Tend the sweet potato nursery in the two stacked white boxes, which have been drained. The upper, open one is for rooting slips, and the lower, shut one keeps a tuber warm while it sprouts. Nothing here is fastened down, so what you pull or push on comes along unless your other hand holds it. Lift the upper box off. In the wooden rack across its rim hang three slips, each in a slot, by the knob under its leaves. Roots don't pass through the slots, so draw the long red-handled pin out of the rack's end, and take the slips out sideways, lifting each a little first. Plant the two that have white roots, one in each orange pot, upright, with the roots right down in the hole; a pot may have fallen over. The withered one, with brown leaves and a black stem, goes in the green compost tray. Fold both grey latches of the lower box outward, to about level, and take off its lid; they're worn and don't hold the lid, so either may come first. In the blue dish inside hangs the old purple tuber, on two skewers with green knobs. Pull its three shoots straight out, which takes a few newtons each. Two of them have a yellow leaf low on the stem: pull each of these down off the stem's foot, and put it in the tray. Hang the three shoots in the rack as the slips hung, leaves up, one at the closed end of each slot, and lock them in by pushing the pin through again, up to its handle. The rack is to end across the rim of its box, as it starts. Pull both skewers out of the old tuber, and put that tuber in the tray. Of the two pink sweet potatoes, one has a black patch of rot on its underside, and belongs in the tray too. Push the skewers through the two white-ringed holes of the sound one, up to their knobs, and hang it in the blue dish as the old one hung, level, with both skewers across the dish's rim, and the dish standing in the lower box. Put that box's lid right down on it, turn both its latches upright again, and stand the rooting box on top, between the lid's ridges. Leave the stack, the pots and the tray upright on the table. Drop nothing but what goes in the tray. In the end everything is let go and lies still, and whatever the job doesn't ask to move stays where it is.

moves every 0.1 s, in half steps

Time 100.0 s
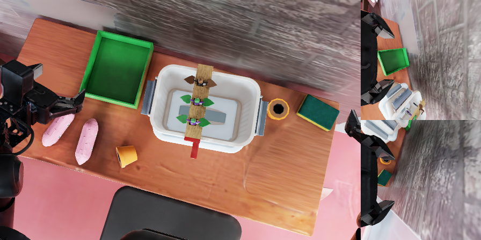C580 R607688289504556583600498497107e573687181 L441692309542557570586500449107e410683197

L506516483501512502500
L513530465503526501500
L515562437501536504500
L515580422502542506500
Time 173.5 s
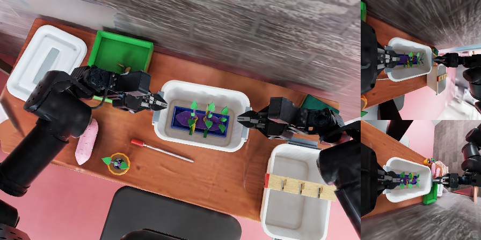C580 R541724288426565515519499598000e600670198 L492724298572568486481500402000e407681233

R513520495 L489520498
R522514496 L479514501
R528512494 L474510505
R529512493 L473512508
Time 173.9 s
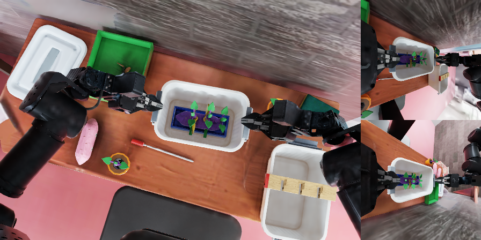C580 R545727287425565515519499598000e600670197 L488727298572568486481500402000e405681232

R529516493 L474516505
R526520495 L476520505
R524522495 L480522503
R516514496 L488516502
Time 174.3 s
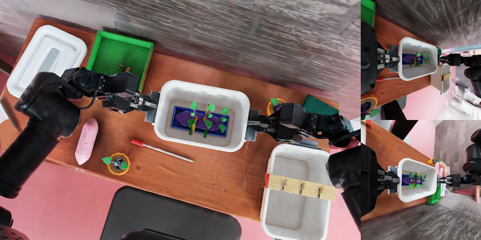C580 R549731286426565515519499598000e600670196 L485730299572568486481500402000e404680232

R506506498 L494506502
hold
hold
hold
R516488496 L487488505
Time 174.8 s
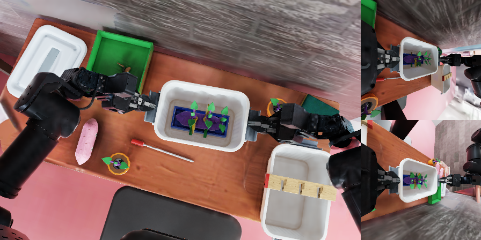C580 R549731286426565515519500598000e600670196 L484730299572568486481500402000e404680232

R530476495 L474476505
R537470495 L482462504502500512500
R534472494 L498454501504500522500
R519484495 L548464492509502531524
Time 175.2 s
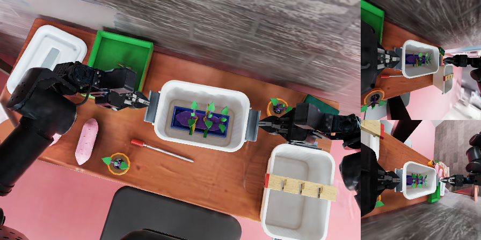C580 R555726285425565515519500598000e603667194 L480724299566574487482499402000e401678233

R508496499 L587486487511502541524
L616498473509504541540
L621502476508504540535
L597500480507506529525
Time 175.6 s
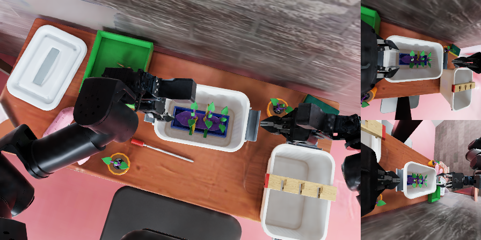C580 R556726285426565515519499598000e604667194 L500725296538592493484499401047e417679249

L572496488506506521510
L535496497504502511500
L516496498
hold
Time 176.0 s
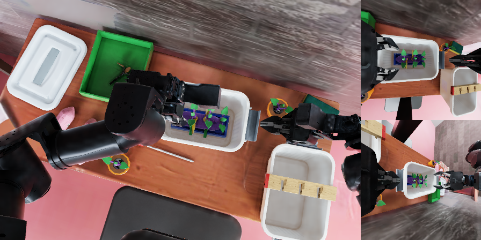C580 R556726285426565515519500598000e604667194 L506725295532595494482500402053e425679254

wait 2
L501518502
L503536501
L502562495
L502576495498502501500
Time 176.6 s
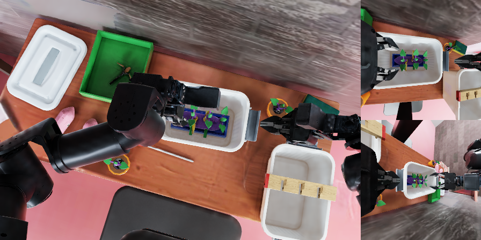C580 R556726285426565515519500598000e604667194 L506733296531595495481501402053e426680252

L500580494
L502576495
L502562495
L502550493
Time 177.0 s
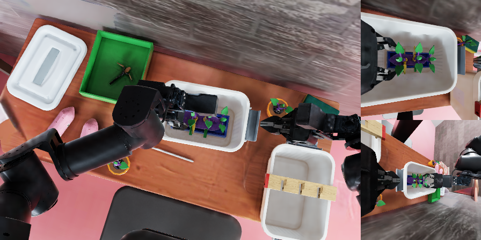C580 R556726285426565515519500598000e604667194 L507746295531595495481500402053e427683248

L503542497
L503542497
L501524497498500501460
L500508496498500501460
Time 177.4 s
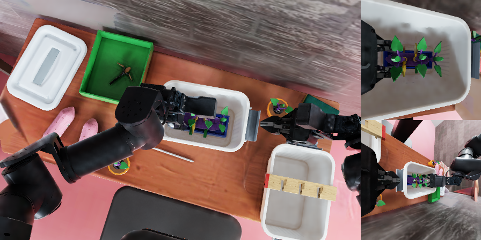C580 R556726285426565515519500598000e604667194 L506753295530595494481500402042e429684247

L503500497500500500460
L503500497500500500460
L504500499500500500460
L504500499500500500460
L503478497
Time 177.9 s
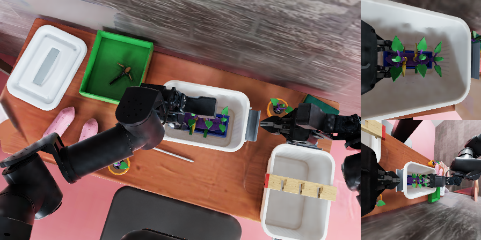C580 R556726285426565515519500598000e604667194 L507753295530595494481500402042e429684247

L503456497
L505438502
L504432505
L505422502
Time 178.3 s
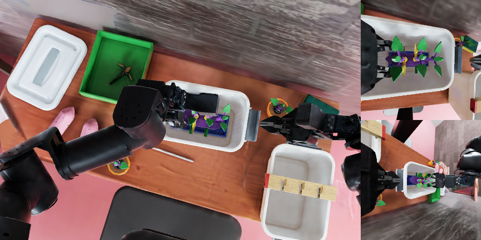C580 R556726285426565515519500598000e604667194 L506741294530595493482499402042e427682250

L505414502
L506408504
L506406504
L506426504
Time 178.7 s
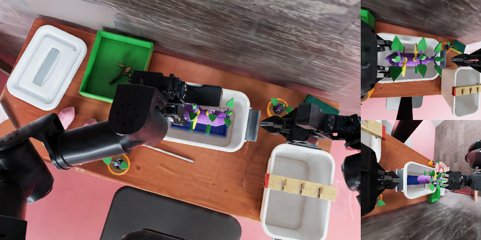C580 R556726285426565515519500598000e604667194 L506724294530595493482499402042e426678255

L506446504e491472538
L503474503e493480526
L502486506
hold
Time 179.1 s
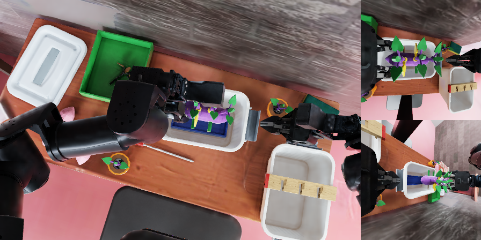C580 R556726285426565515519500598000e604667194 L507720295530595494481500402042e425675259

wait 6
R493476494507490502500 L504498500504510499490
R489450489513482501500 L510496503506522498490
R483424483523470500514 L516492503508534499490
R476410477530460500505 L522490507510540498490
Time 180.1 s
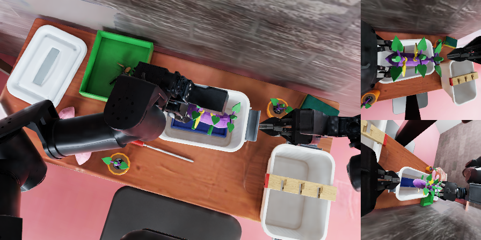C580 R552715282423563509502488599004e606664193 L510718295530595493463505407042e424673261

R473414474533458498508 L526488507510544498490e495472532
R470422473533458498500 L527488509511544500490e499468537
R466430468533456498513 L528484513513544500490
R464432467534456500510 L531486510512546498490
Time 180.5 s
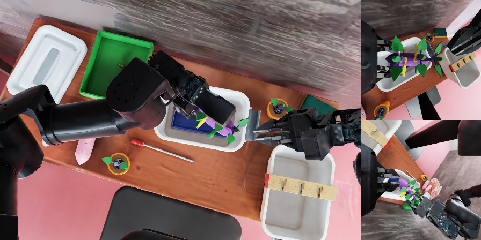C580 R546699275421562499472465589014e608662194 L516716296529595490435512425042e424668267

R464438467534458500512 L533486509512546498490
R464442467534458500508 L533486509511544500490
R469460473525466499505 L529488508508534499490
R477476483519476499500 L522490507506524500490
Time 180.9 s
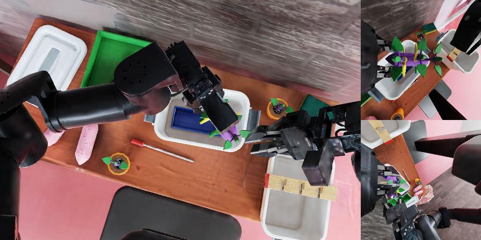C580 R540690269423563491450449570023e608661196 L521713297526596489417517447042e427664271

R486490492509488501500 L511496502504512499490
R495496498 L506498500
Le500492506
hold
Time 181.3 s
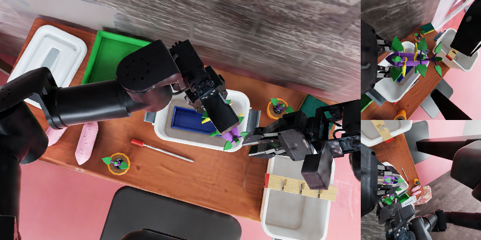C580 R538689268423563490448447567024e607661196 L523713297527596489415518450042e428663273

hold
hold
hold
R479518501499508498500
R460534502497516497500
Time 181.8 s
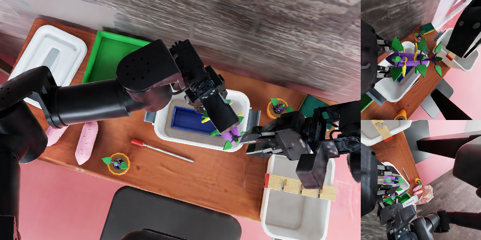C580 R536691269423564494451448570024e607662196 L523713297527596489415518450042e428663273

R462538501497508499500
R477534507
R490520508499500503477
R495506504501502502477
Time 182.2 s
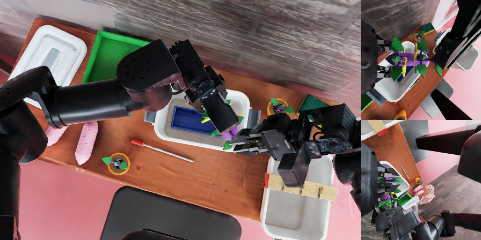C580 R532696270423564494452449571010e604665196 L523713297527596489415518450042e428663273

R499500503500502500486
hold
hold
hold
R499498503497500497496
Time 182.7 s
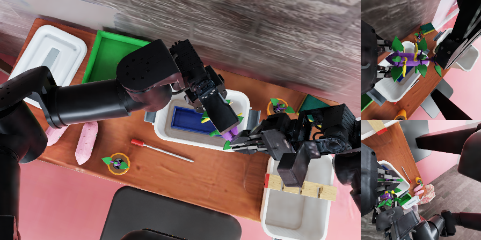C580 R532696270423564494452449572006e604665196 L523713297527596489415518450042e428663273

R497494503492502495496
R497488499494502496496
R500484494
R503482490
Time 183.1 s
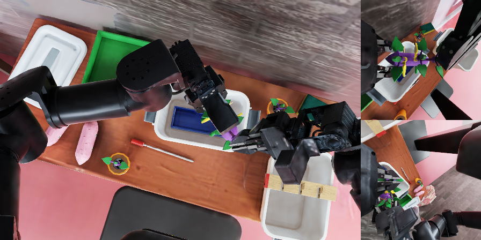C580 R532694269425566493452453574006e605664196 L523713297527596489415518450042e428663273

R503482490
R502490495
hold
hold
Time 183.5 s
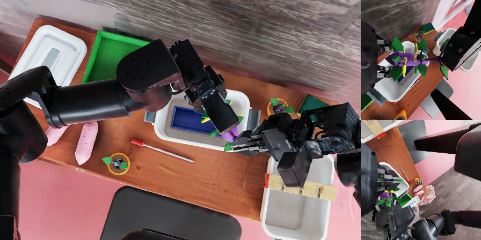C580 R532692269425565493452452574006e606664196 L523713297527596489415518450042e428663273

hold
R507482491499506503495
R513462484499512503495
R526472501498532505495
R534490522496550508495
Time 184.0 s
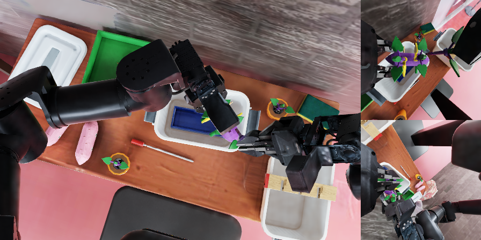C580 R535687270422562506467451581006e610660188 L523713297527596489415518450042e428663273

R541506525493558509495
R540506526493560509495
R540508521491560510495
R539508518493558511495
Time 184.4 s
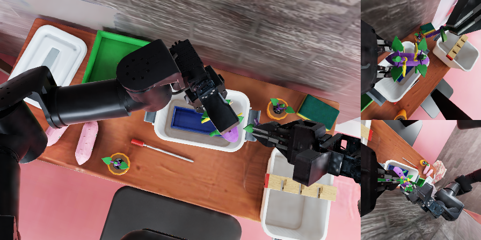C580 R544687277427557538510454588006e613654175 L523713297527596489415518450042e428662273

R542512510493558511495
R542512503492558512495 Le498490507
R544516496490556514495 Le498490507
R545516494493556515495
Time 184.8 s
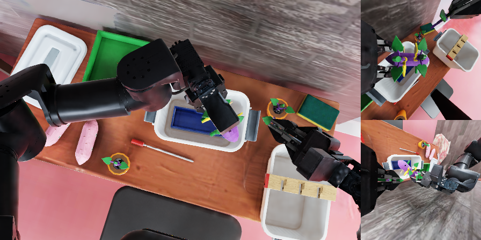C580 R554688280444553564550460577006e612652164 L523713298527596489416518450042e428661274

R550520485493558515495
R548520480491558516495
R550522475492558518495e435550435
R553518476494560519495e420558436
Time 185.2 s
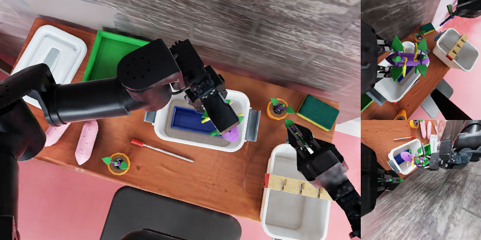C580 R565692277470552580582471550006e603658152 L523713297527596489415518450042e428661274

R554518473494562519495
R554516473494560519495
R551516472496556518495
R553516470496556518495
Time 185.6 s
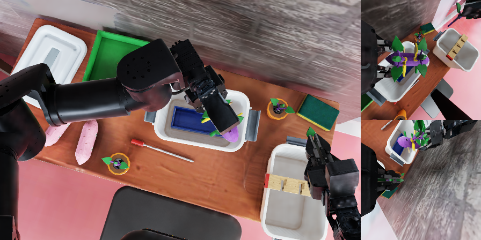C580 R577696271499553585598483512006e586669144 L523713297527596489415518450042e428661274

R550516458494552517495
R548512452496548517495
R543512433496536517495
R537516416493526515495
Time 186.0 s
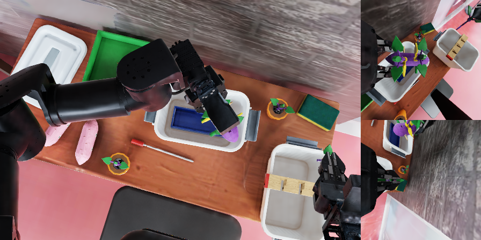C580 R586699260516557580599495484006e569672137 L523713297527596489415518450042e428661274

R531522401492516512495
R523522397493508511495
R514536429494504507495
R508544465494504502495e507458467
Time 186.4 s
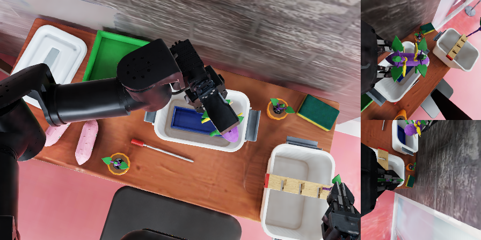C580 R590703246517560578598500478006e560662124 L523713297527596489415518450042e428661274

R498530490e517480487
R498514494
hold
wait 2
R500506500
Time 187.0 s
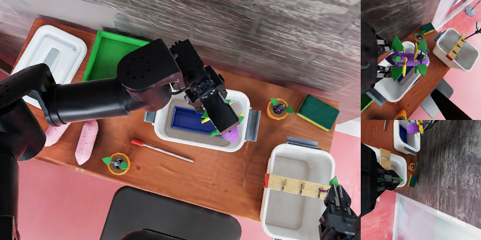C580 R590706245517561577598500478006e562660123 L523713297527596489415518450042e428661274

R501512502500496500495
R500512500
R500512500
R498512501e514490497
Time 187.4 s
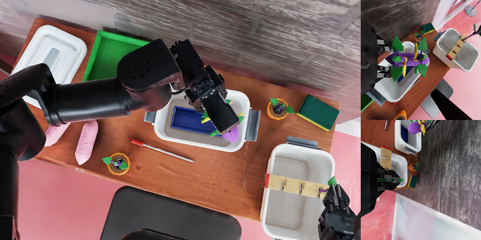C580 R590708245516561578598500480006e563659123 L523713297527596489415518450042e428661274

R500514500e516490498
R499512498
R499512498
R500512500
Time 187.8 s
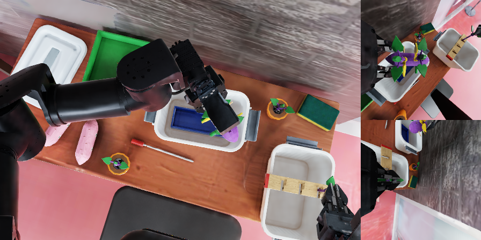C580 R590710245516561577598500480006e565659123 L523713297527596489415518450042e428661274

R500514500
R500510500
hold
hold
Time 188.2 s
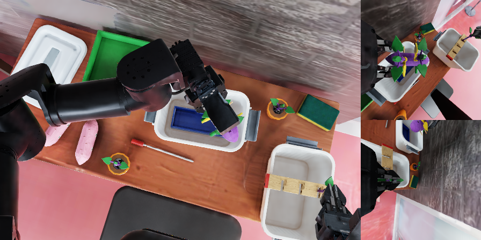C580 R590712245516561577598500480006e565659123 L523713297527596489415518450042e428661274

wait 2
R500512504
R500526506
R500536506
R500536506
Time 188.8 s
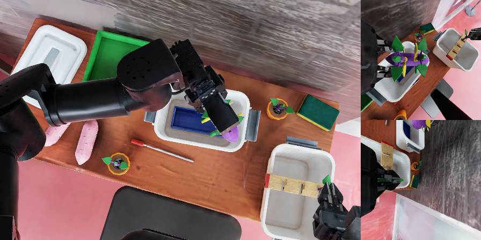C580 R590716246516561577598500480006e565660124 L523713297527596489415518450042e428661274

R500534504
R500530504
R499518503
R498504501
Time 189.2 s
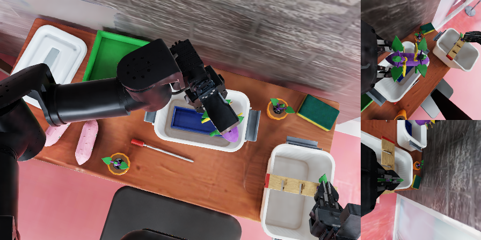C580 R590722247516561577598500480006e566662125 L523713297527596489415518450042e428661274

hold
hold
R500500500499500498514
R500500500499500498513
R500500500500500500511
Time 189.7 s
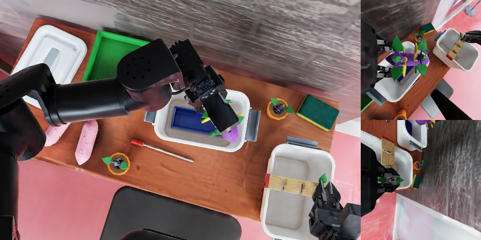C580 R590722247516561577598500480016e566662125 L523713297527596489415518450042e428661274

hold
hold
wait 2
R498478494 L499500498498502501490
R498458490 L499500496498504501490
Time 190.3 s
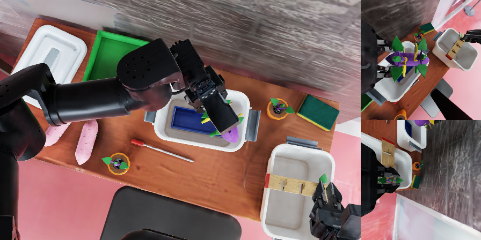C580 R590719246516561577598500480018e566660125 L523713297526596489415518450042e427661274

R476446492499486498500 L496504489495516498490
R454442498499472498500 L492506479492528496490
R421450511499454496500 L488508479492532496490
R403462520498442494500 L487508477492532496490
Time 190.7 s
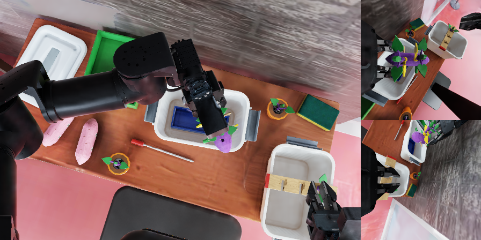C580 R578708247497561579600499504018e574655124 L522714292526594478407518467042e427660275

R387466523497438497500 L486510475490530497490
R386464526497438497500 L488510473490530497490
R381458530499438496500 L488510473492530496490
R380456532500438496500 L489508470492530496490
